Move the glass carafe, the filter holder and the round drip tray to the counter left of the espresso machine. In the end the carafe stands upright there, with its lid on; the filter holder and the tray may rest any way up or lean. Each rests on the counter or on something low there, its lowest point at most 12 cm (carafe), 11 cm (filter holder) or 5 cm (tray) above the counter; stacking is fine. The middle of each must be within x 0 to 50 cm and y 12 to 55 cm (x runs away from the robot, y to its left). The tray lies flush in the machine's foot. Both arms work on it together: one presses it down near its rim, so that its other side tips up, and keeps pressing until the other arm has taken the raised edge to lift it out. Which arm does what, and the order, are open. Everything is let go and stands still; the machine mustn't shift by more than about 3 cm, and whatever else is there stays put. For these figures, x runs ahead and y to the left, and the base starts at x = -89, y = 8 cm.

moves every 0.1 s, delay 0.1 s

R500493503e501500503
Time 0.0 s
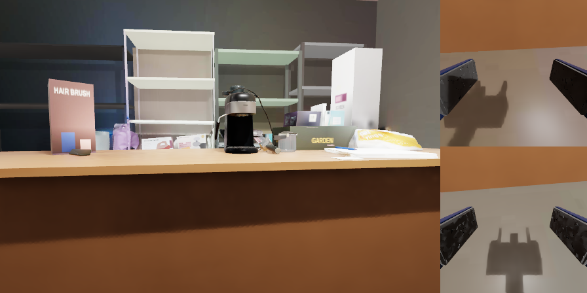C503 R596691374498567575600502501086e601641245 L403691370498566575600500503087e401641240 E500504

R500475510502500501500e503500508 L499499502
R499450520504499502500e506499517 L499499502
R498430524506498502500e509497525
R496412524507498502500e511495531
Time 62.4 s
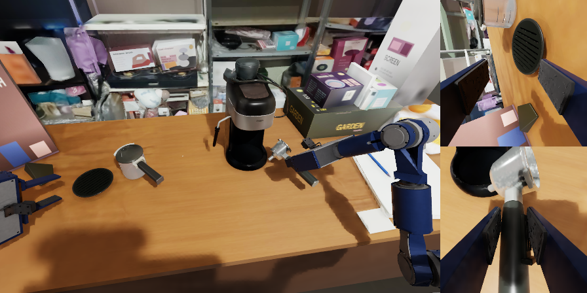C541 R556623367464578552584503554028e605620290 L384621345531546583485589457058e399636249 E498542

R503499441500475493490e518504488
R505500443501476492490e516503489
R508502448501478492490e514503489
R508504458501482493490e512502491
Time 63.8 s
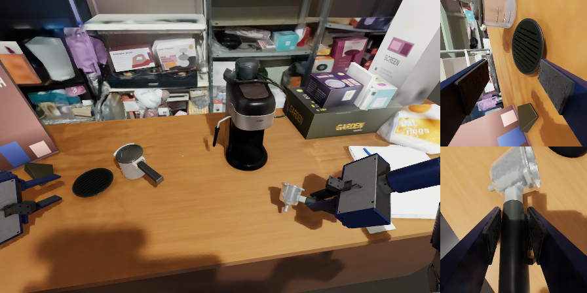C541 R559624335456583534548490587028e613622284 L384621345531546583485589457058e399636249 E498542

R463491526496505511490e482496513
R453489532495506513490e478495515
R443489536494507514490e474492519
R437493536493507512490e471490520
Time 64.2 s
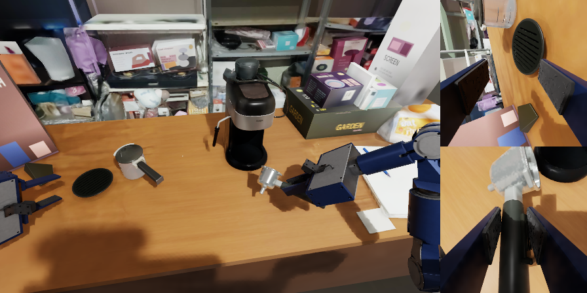C541 R539620348443576532557508582028e604620291 L384621345531546583485589457058e399636249 E498542

R430497534493507509490e468486521
R426501532494507507490e467483521
R422504528496506504490e466480521
R426510523498506500490e467478519
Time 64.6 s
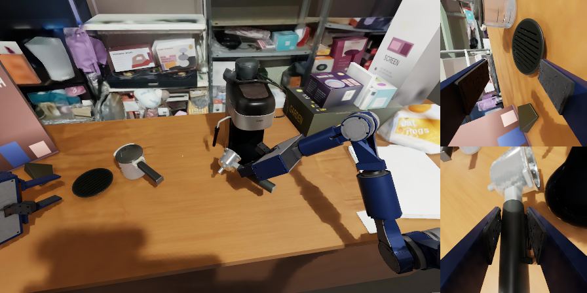C541 R511620361439573531563521575028e592614298 L384621345531546583485589457058e399636249 E498542

R431513519501505498490e468477517
R436512516505504496490e470476515
R444512513508503495490e472475513
R452510511509502495490e476477511
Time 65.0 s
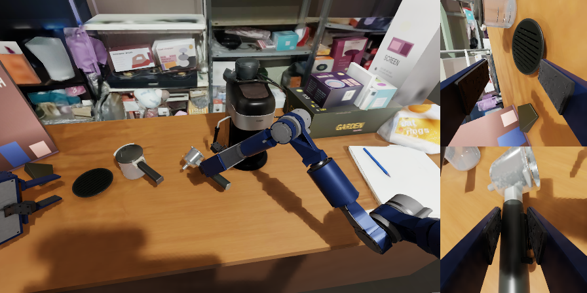C541 R480627369445574540570515570028e578604306 L384621345531546583485589457058e399636249 E498542

R464510511509502495490e479479508
R473508509509501496490e484483506
R482504507507501497490e488487504
R489501505505500498490e492492502
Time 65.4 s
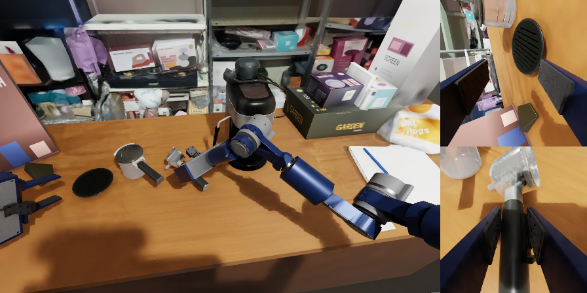C541 R468631373450571550572502569028e571597309 L384621345531546583485589457058e399636249 E498542

R496500502e497497501
hold
hold
hold
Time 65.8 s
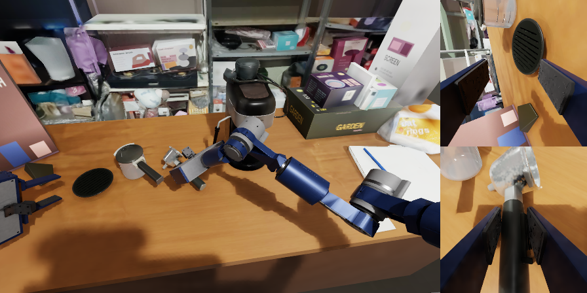C541 R466631373451571551572500570028e569596309 L384621345531546583485589457058e399636249 E498542

hold
R500501500
R500503500
R500504500
R500505500
R500503500
R500503500
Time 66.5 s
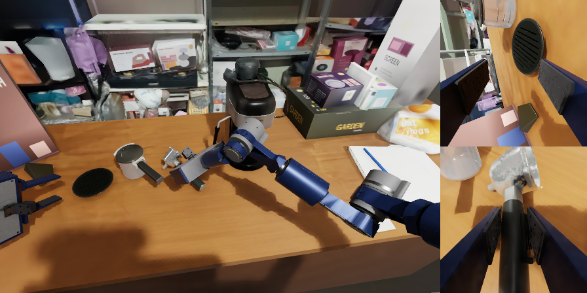C541 R466633373450570551572500570028e570596309 L384621345531546583485589457058e399636249 E498542

R500504500
R501505500
R501505500
R500504500
